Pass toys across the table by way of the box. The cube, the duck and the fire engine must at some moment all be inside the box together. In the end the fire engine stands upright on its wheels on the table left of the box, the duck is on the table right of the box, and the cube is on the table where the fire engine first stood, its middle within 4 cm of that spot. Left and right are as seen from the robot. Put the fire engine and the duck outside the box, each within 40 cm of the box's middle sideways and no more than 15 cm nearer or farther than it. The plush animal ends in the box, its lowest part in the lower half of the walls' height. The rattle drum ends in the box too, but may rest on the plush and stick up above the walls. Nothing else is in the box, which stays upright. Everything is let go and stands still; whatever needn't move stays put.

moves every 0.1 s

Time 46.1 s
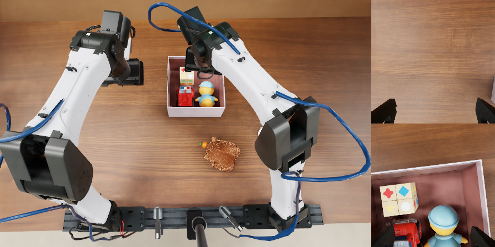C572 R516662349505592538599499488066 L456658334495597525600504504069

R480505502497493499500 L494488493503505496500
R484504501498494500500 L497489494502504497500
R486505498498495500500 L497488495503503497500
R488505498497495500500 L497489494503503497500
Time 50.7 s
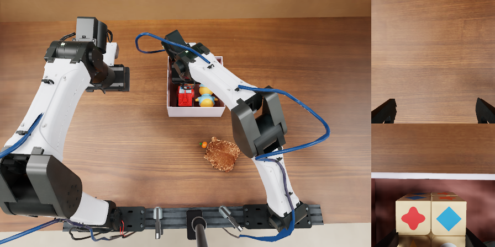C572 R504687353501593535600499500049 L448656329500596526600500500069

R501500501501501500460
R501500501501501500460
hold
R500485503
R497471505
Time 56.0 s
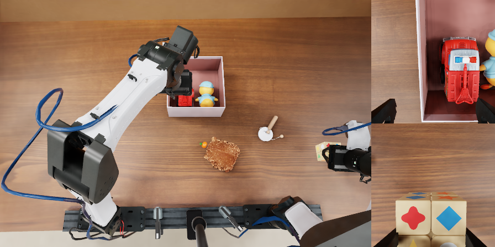C572 R611673279501594533600501494049 L491662329501597526600499498069

R499502502503494500490 L517504502
R500502503504495500490 L514504502
R501504503504496500490 L516504502
R500506503504496500490 L517504501
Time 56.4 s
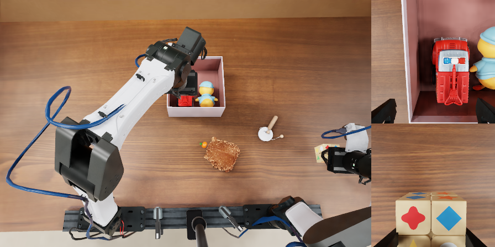C572 R612676278500594533600501496049 L495662329501597526600499499069

R499502503503496500490 L514503501
R498501503503496500490 L512503502
R499501504504496500490 L512504502
R499503504504497500490 L514504501
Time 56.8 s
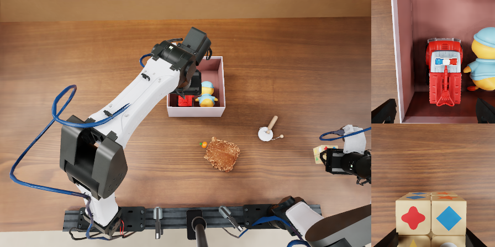C572 R612678278500594534600501496049 L497662329501597526600499499069

R499503504503497500490 L515505500
R498502504503496500490 L514504500
R498499504503496500490 L510504501
R498497504503497500490 L507503501
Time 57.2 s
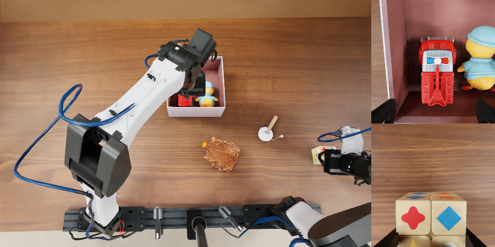C572 R612681278500594533600502496049 L500663329501597526600500499069

R499496505504497499490 L506503502
R499495505504497499490 L506503502
R498495504503497500490 L506503501
R499494505503497500490 L505504501
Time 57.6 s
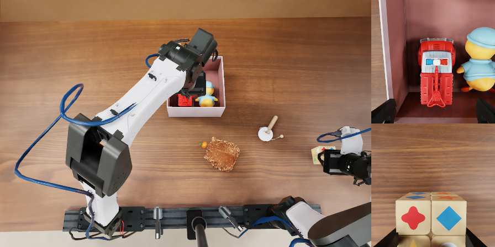C572 R612681278500594534600501497049 L501663329500597526600500500069

R499494504503497500490 L504503500
R500495503503498499490 L503502501
R501495503 L502500501
R501496502
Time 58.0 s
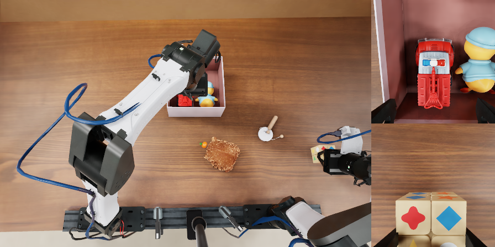C572 R612680279499593536600502499049 L502664329499597526600501499069

R501496501
R501497501
R501498501
hold
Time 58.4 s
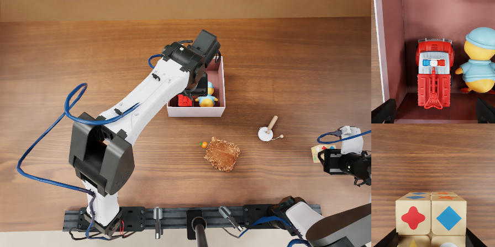C572 R612680279499593537600501499049 L502664329499596526600501500069

hold
R501505500 L499512502
R501511500 L498525504500501500500
R501518500 L497540501
R497526497 L492553494495501503500
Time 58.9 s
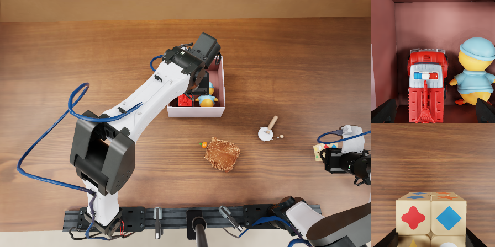C572 R614680280502592539600498499049 L504667332502595531600498500069

R493528495497500504490 L490553492495501503500
R493524495497500504490 L491547492495501503500
R494517496498500503490 L491531491496502503500
R494513496498500503490 L492519492496502502500
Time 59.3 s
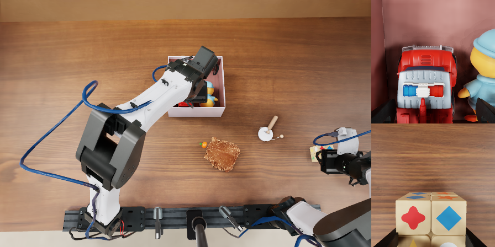C572 R613685280501593538600499499049 L503680331500596528600500499069

R494511496498500503490 L492512493497501502500
R494511496498500502490 L493510494497501501500
R495511496 L493510494497501501500
R494511496498500502490 L493510494498501501500
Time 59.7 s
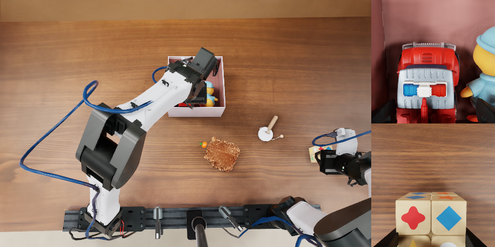C572 R613686280501593538600500499049 L503681331500596528600500499069

R495508497498500502490 L495508495
R498505498 L496504497
R500503499499500500532 L498500500499501500460
R500502499499500500532 L499499501500500500460
